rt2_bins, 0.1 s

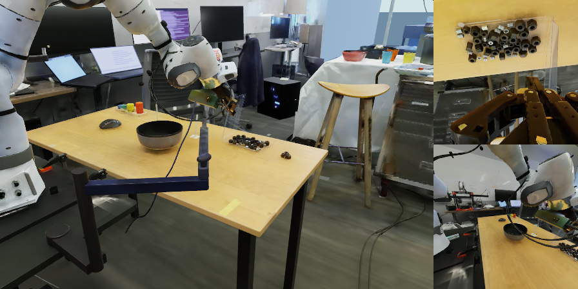R 683 -303 141, 57 -8 -82, 17 99 2, 0. Camera -316 -940 501, 75 53 -39, 58 -81 0

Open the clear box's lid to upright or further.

0 129 134 128 128 129 128 255
